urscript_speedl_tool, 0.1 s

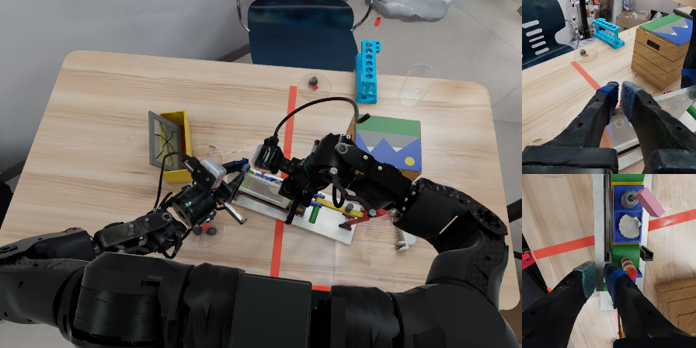R 48 686 251, -29 95 10, 36 1 93, 6. L -33 654 290, 69 19 70, 71 2 -71, 3. Camera 863, 0 92 39, 100 0 0

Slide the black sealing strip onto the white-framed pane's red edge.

speedl(in_tool([0.005, -0.008, -0.018, 0.00, 0.00, 0.00]), a=5) # right
rq_move(255) # right
speedl(in_tool([0.000, 0.000, 0.000, 0.00, 0.00, 0.00]), a=5) # left
rq_move(248) # left
